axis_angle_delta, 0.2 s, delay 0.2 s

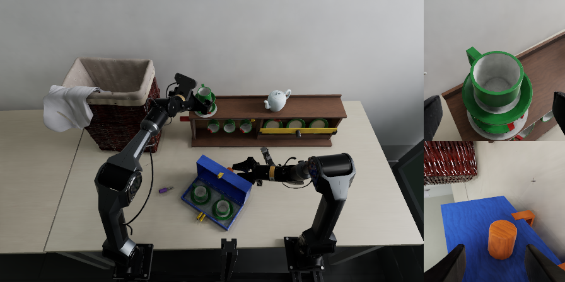R 290 -88 102, 27 89 -36, -20 -31 -93, 51. L 510 51 290, 70 -45 -56, -55 -84 0, 99. Camera -158 4 998, 55 0 -83, -3 -100 -3

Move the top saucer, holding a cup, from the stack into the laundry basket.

right position: 0.0 0.0 0.0; gripper: 5.2
left position: 2.6 -1.7 -2.8; rotation: 0.33 0.94 0.00 0.7; gripper: 9.9
